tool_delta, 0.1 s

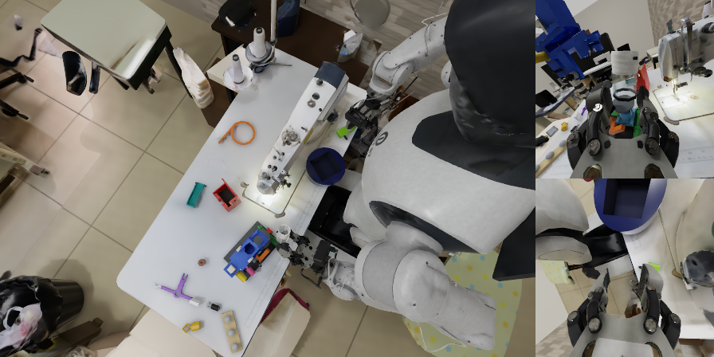R 335 897 405, -24 82 -52, -63 27 72, 53. L 51 838 8, -82 -20 53, 45 36 82, 39. Camera 1017, 0 97 24, 100 0 0

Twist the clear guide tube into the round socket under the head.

R429518484481501503501 L500500500500500500461
